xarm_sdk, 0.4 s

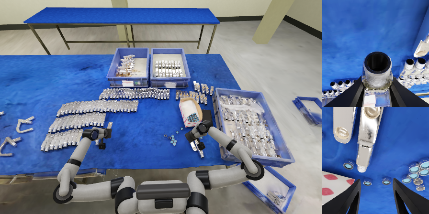R 386 -227 96, 27 6 -96, -48 88 -8, 42. L 451 389 82, 53 4 -85, 5 100 8, 28. Camera -69 18 1013, 63 -3 -77, -4 -100 2
right.set_servo_cartesian([385.9, -226.8, 95.9, -175.3, 15.5, -150.2])
right.set_gripper_position(399)
left.set_servo_cartesian([450.8, 389.2, 82.1, 174.9, 31.7, 174.6])
left.set_gripper_position(269)

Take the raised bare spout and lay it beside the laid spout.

right.set_servo_cartesian([368.6, -247.1, 86.2, -178.1, 12.4, -158.7])
right.set_gripper_position(413)
left.set_servo_cartesian([440.3, 416.3, 61.6, 179.6, 30.4, 184.6])
left.set_gripper_position(0)
